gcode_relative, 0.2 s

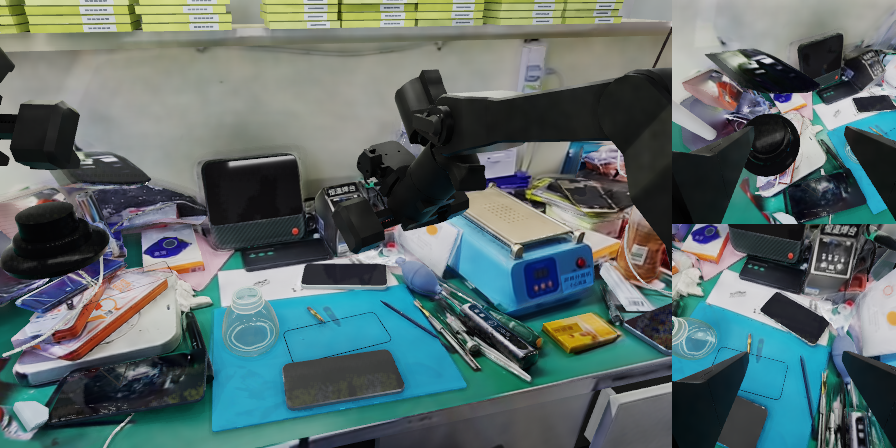R 477 -81 151, 48 37 -79, 64 -77 3, 86. L 356 308 287, 76 -1 -65, -1 -100 1, 85. Camera -71 -80 453, 88 10 -46, 12 -99 0

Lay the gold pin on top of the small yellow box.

T1 G91 G1 X-1.7 Y51.4 Z-46.0 A-0.7 B2.0 C7.9 S86.0
